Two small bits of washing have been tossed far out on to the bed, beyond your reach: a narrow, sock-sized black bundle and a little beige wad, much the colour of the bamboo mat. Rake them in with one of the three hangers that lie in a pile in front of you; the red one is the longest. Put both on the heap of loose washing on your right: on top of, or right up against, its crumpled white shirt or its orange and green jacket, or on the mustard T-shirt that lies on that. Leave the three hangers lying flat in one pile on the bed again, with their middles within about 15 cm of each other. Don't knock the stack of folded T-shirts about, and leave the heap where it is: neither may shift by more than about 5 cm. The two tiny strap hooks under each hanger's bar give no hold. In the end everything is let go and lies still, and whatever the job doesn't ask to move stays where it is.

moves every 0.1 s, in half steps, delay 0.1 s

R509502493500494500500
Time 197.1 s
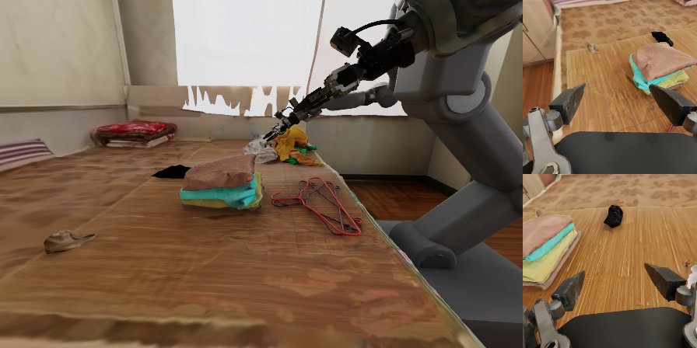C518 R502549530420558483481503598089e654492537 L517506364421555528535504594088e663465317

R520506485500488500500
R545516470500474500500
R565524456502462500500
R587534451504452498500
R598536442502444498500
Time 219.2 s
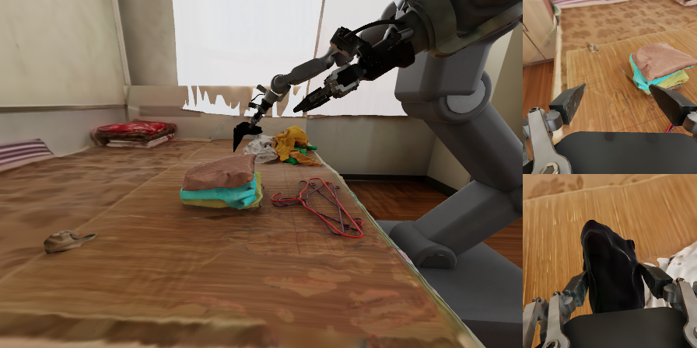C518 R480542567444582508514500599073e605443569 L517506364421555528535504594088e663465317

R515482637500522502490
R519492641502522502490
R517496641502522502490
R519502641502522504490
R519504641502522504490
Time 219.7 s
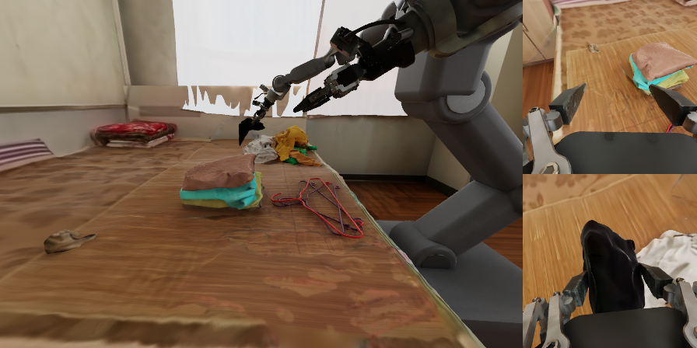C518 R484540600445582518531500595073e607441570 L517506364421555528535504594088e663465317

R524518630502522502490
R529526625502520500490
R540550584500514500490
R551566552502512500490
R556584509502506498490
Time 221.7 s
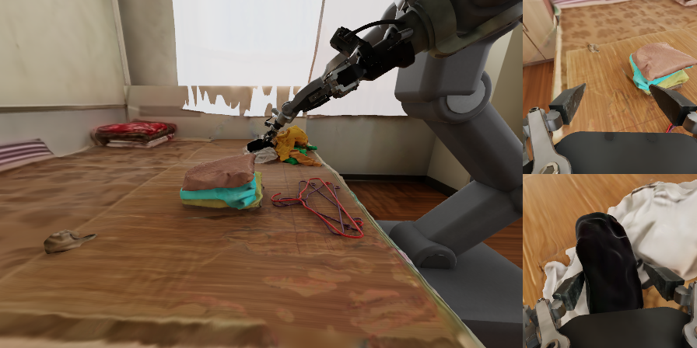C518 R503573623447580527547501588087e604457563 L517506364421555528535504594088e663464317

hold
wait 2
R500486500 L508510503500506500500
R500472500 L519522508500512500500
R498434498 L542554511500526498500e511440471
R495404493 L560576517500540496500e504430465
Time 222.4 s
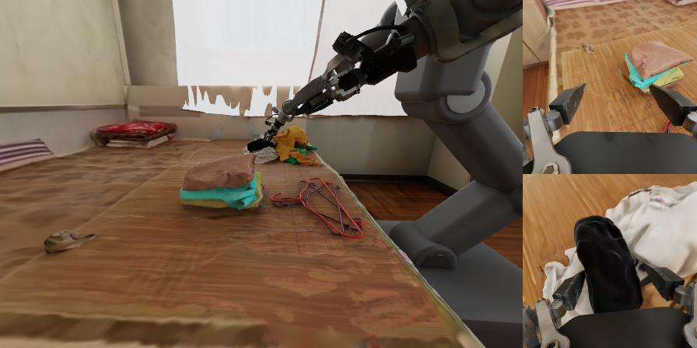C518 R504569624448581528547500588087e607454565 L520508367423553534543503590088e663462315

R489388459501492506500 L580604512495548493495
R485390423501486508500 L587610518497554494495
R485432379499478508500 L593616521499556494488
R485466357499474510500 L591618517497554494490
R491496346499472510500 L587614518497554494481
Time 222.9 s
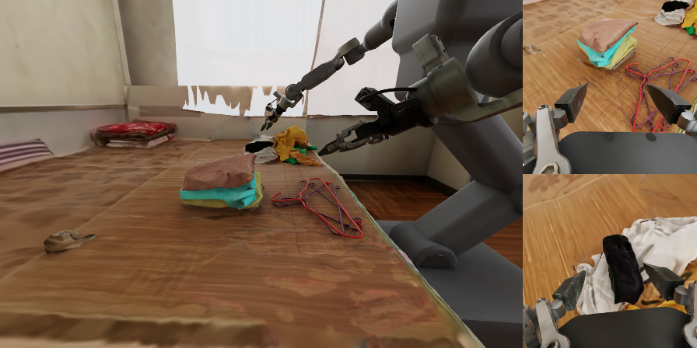C518 R502547609442577525539500592087e621439574 L541532375449555566581503559080e658451308

R497506347499474510500e527504503 L585610520497556494486
R500510351501474508500e520512500 L579606521498554496477
R496508349501474508500 L573598521500550496483
R494504352499474510500 L558580517500540496480
R495504347499474510500 L542564513500532498487
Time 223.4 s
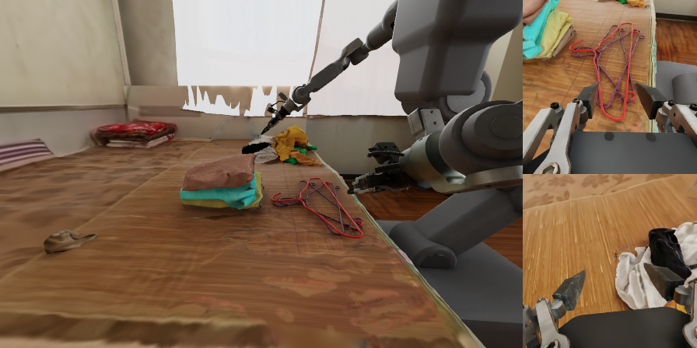C518 R500547574430571512517500599087e625440575 L564558381489557581599501513050e644461308

R499508357501476508500 L525542509500520500489
R497508359499476508500 L515526506500512500494
R498506385499480506500 L506512501500506500500
R501506407500484504500e497528490
R499502440500490504500e501524494
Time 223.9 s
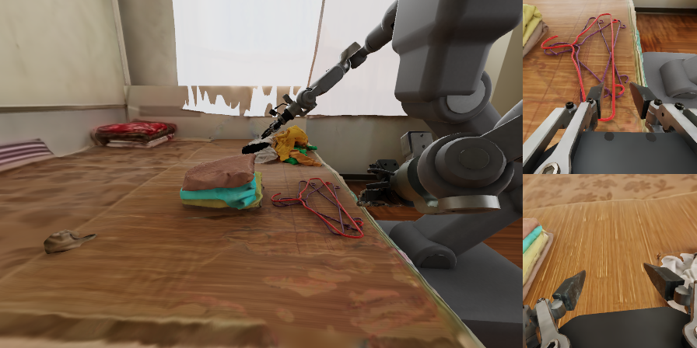C518 R498548543424565499497499600087e623444574 L569565383501557582600500498037e639468312

R501500458498494502500
R500498482
R499498490
R497498494
R497498494
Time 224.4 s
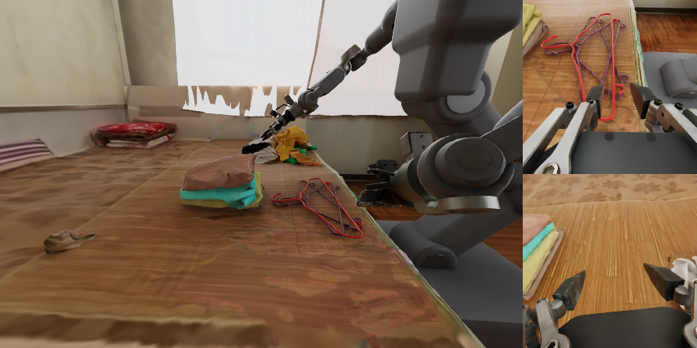C518 R499549536424564496493499600087e623447573 L569566383501557582600500498037e639469312

R497498494
R500498496
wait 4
L500512502
L500522504
L501548510
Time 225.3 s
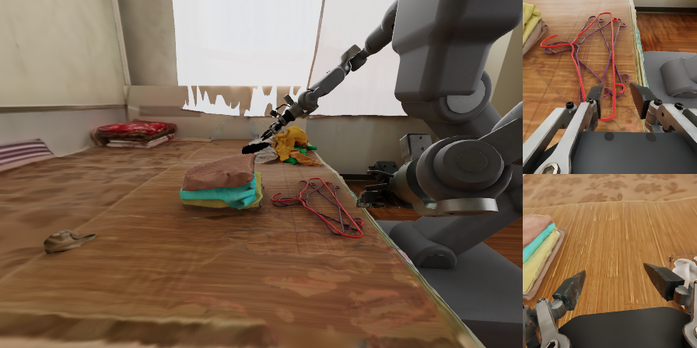C518 R499549535424564495493499600087e623447573 L569567383501557582600501498037e639470313

L497568512
L499568510500500498500
L497558504
L496548500
L498544500
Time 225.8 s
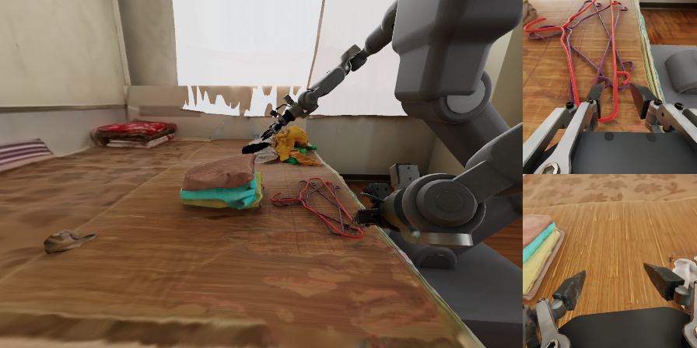C518 R499549535424564495493499600087e623447573 L569582386502557582600501497037e636480320

L500534498
L498524498
L498512496500500500464
L500502498500500500464
L500500498500500500475
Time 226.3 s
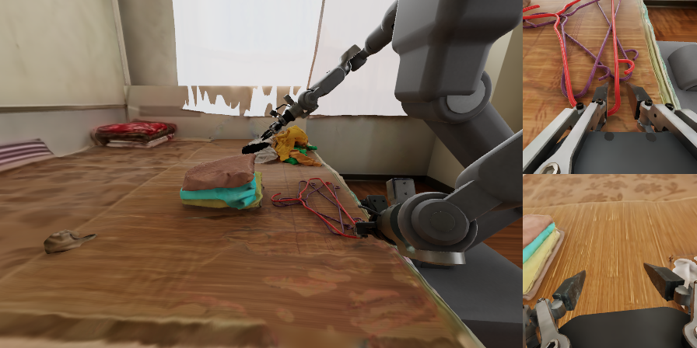C518 R499549535424564495493499600087e623447573 L569588386502557582600500497016e633484324

L500500500500500500494
L500500500500500500495
L498500500500500500495
L500500500500500500495
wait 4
L502486498502500500495
L504474498506500499495
L507444495514500500495
L511420495520500500495
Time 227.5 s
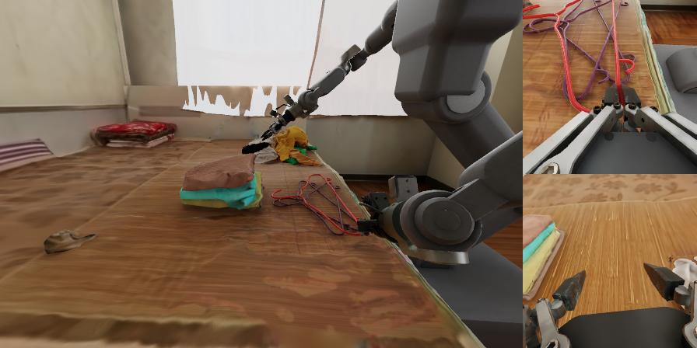C518 R499549535424564495493499600087e623447573 L569584386502554584600500497006e634482323

L505396487524498499495
L497380488528494501495
L454402483520484502495
L417428482514474498495
L387456482508466499495
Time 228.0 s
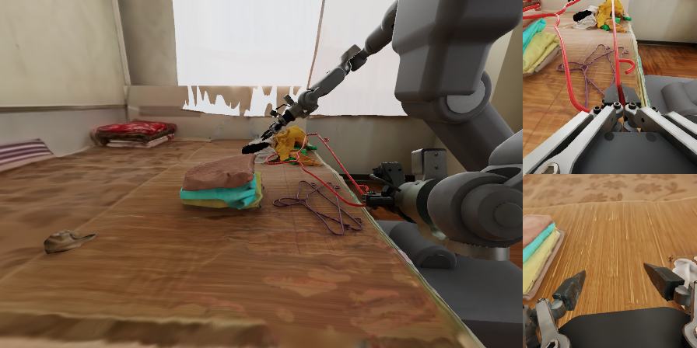C518 R499549535424564495493499600087e623447573 L564559383494535594600499507006e637475317

L373480479502464500495
L369486484502464500495
L367486484500464498495e475516511
L367488484498462498495e475516513
L370490488498464498495
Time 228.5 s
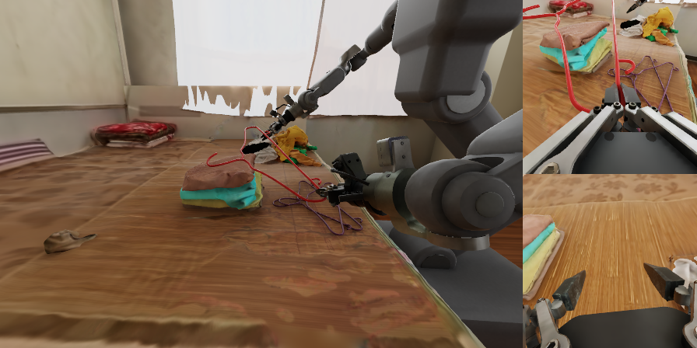C518 R499549535424564495493499600087e623447573 L531554379464534587592496539006e633479319

L373494497498464496495
L367494496498462496495
L370498504496464497495
L370500506494464497495
L371502514493466495495
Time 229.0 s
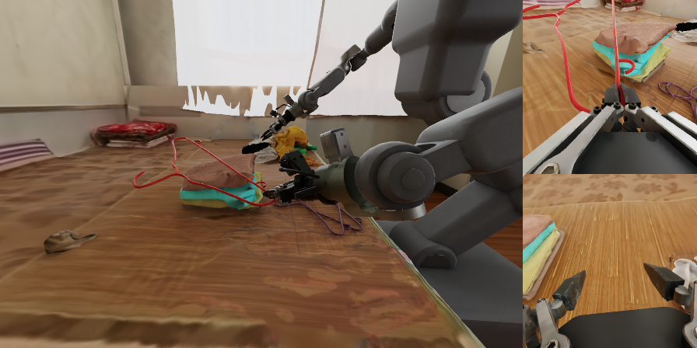C518 R499549535424564495493499600087e623447573 L498555376439540568572494569006e625486326

L371506518493466493495
L369510520493464493495
L374514521491464491495
L374518525491466489496
L372518524491466491496
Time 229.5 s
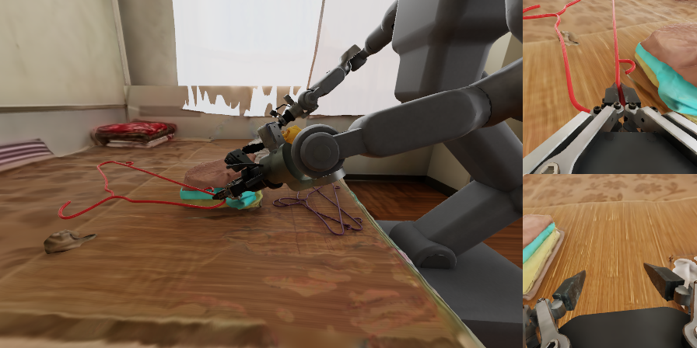C518 R499549535424564495493499600087e623447573 L465560380424551541545496589006e608493342

L380518521491468491496
L392520519491470489496
L411516513491474491496
L429514511493480495496
L456514501495486495496
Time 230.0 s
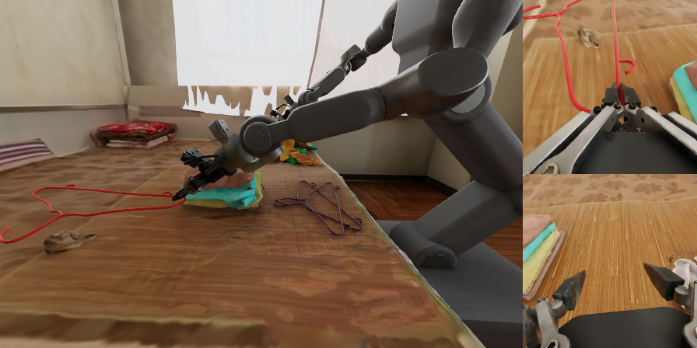C518 R499549535424564495493499600087e623447573 L438564386421559515520501598006e584493363

L474510499498492496496
L488504497
L496502498
hold
hold
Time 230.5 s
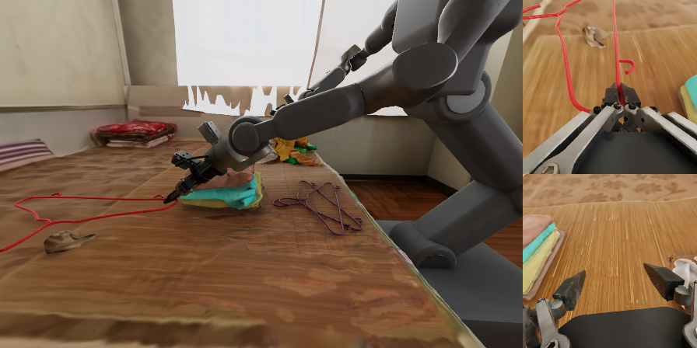C518 R499549535424564495493499600087e623447573 L433566386422561510515502599006e577489369

hold
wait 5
L500512496500498498496
L501526494499496494496
L501548490500494486496
L501562488502492480496
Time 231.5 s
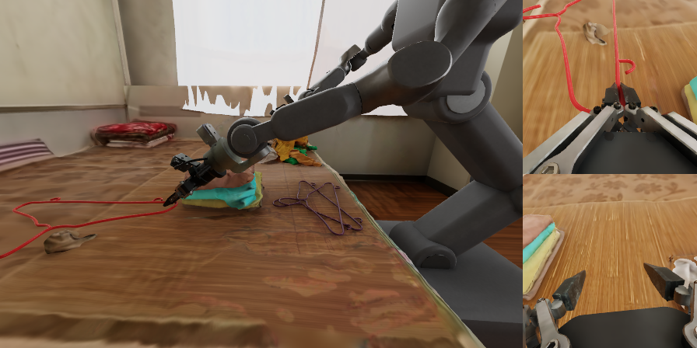C518 R499549535424564495493499600087e623447573 L433570385423563509513502599006e575488371

L503550492504494481496
L509538493504498485496
L529532490501500494496
L547532490500500500495
L566542494500500504495
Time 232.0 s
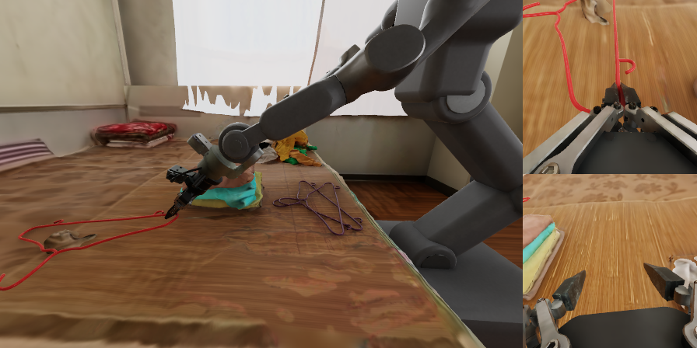C518 R499549535424564495493499600087e623447573 L435578384429570508511499599006e568482375

L570538495503500506495
L570532495503502506495e579548456
L568528494501502506495e575538457
L580520494
L595514499
